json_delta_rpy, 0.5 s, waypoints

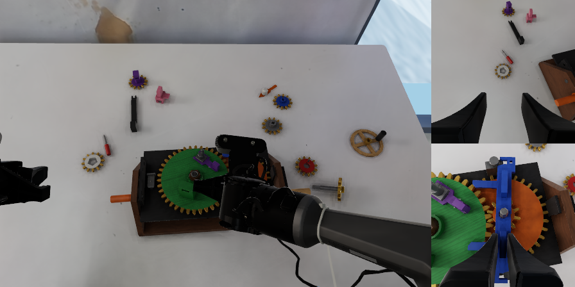R 251 -59 115, 49 -8 -87, -14 -99 1, 10. L 244 310 200, 65 -15 -75, -22 -97 0, 41. Camera 2 4 683, 52 -3 -85, -2 -100 2

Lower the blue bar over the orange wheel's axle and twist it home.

{"right": {"position": {"x": 0.0, "y": -0.1, "z": -0.7}, "rotation": {"roll": -0.1, "pitch": 0.0, "yaw": -0.1}, "grip": 0.00}, "left": {"grip": 0.42}}
